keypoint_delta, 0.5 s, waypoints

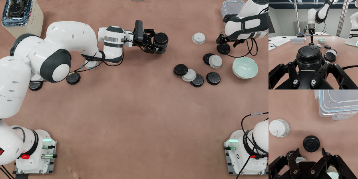R 538 993 658, 2 100 -1, 100 -2 1, 88. L 145 931 648, 97 22 1, 1 0 -100, 84. Camera 1034, -1 93 36, 100 1 0

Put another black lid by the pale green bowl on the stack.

R504507510490497499499501501 L500500500500500511500500489
